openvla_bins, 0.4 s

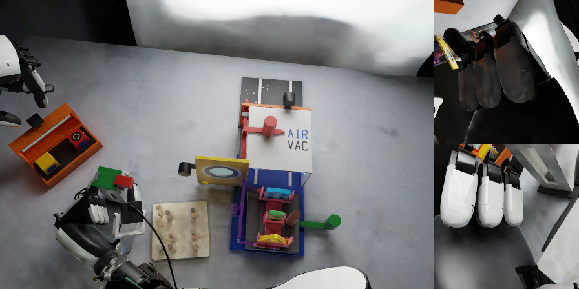R -196 83 706, 14 -49 86, 98 19 -5, 53, tips 46 109 70, 49 31 76, 28 75 5, 41 72 -10, 52 72 -28. L -347 -60 685, 51 77 39, 73 -63 28, 37, tips 35 -102 74, 36 -39 76, 22 -73 10, 36 -72 -4, 50 -71 -18. Camera 731, 0 -41 -91

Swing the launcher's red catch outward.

128 128 128 128 128 128 162 128 129 128 128 127 128 128 128 128 128 128 128 128 128 128 128 128 128 128 128 128 116 128 128 128 128 128 128 128 128 128 128 128 128 128 128 128
